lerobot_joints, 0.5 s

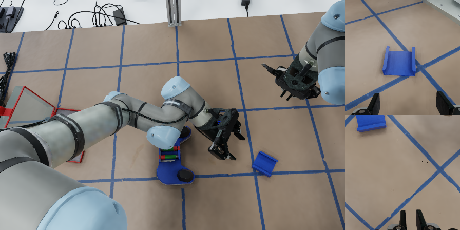R joints 79 -82 110 -119 -90 -147, 524 -342 158, 0 0 -100, 70 71 0, 17. L joints -116 -126 -102 -49 43 97, 389 -190 57, -39 -64 -66, -86 51 1, 74. Camera 171 -12 823, 42 4 -91, -3 -100 -6
{"right_j1.pos": 79.1, "right_j2.pos": -82.2, "right_j3.pos": 110.3, "right_j4.pos": -119.4, "right_j5.pos": -90.4, "right_j6.pos": -147.0, "right_grip.pos": 19, "left_j1.pos": -116.5, "left_j2.pos": -126.1, "left_j3.pos": -101.5, "left_j4.pos": -48.7, "left_j5.pos": 42.7, "left_j6.pos": 96.6, "left_grip.pos": 84}

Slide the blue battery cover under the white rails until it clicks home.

{"right_j1.pos": 79.1, "right_j2.pos": -82.2, "right_j3.pos": 110.3, "right_j4.pos": -119.4, "right_j5.pos": -90.4, "right_j6.pos": -147.0, "right_grip.pos": 19, "left_j1.pos": -123.8, "left_j2.pos": -130.2, "left_j3.pos": -95.6, "left_j4.pos": -44.6, "left_j5.pos": 45.7, "left_j6.pos": 90.7, "left_grip.pos": 84}
